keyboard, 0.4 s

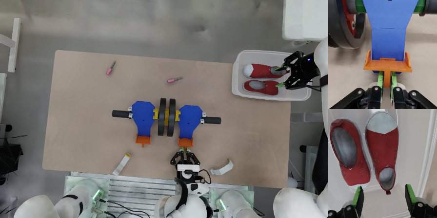R 484 687 166, -23 97 -13, -10 -16 -98, 67. L 97 777 -141, 7 58 81, 100 -1 -8, 9. Camera 819, 0 100 5, 100 0 0

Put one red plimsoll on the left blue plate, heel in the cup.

R> x1 L> a1 f1 z15
